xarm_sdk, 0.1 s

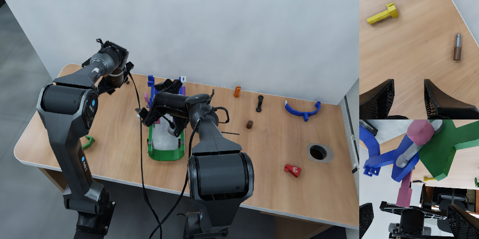R 312 70 164, 43 72 -55, -90 40 -18, 90. L 395 227 91, 23 28 -93, 87 -48 8, 37. Camera -178 -117 807, 56 11 -82, 20 -98 1
right.set_servo_cartesian([312.4, 70.0, 163.5, -162.2, 54.9, -99.2])
right.set_gripper_position(839)
left.set_servo_cartesian([395.4, 226.8, 91.2, 175.3, -20.7, 63.0])
left.set_gripper_position(340)

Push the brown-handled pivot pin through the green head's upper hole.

right.set_servo_cartesian([312.6, 69.8, 163.4, -162.1, 54.8, -99.2])
right.set_gripper_position(843)
left.set_servo_cartesian([429.4, 231.3, 91.7, 176.9, -30.1, 53.9])
left.set_gripper_position(346)
